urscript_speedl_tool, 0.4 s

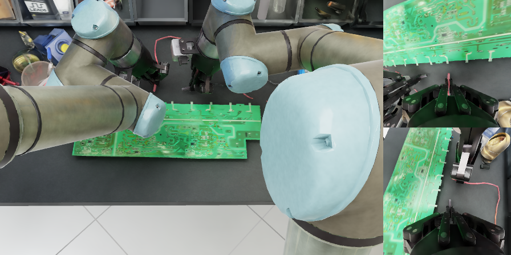R 10 803 525, -23 97 4, -15 -8 98, 7. L -91 807 544, 27 94 21, -96 23 18, 6. Camera 847, 0 89 45, 100 0 0

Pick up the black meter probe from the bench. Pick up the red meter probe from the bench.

speedl(in_tool([-0.016, 0.006, 0.014, 0.01, 0.01, 0.01]), a=5) # right
rq_move(254) # right
speedl(in_tool([-0.008, -0.002, 0.017, -0.06, 0.02, 0.04]), a=5) # left
rq_move(255) # left
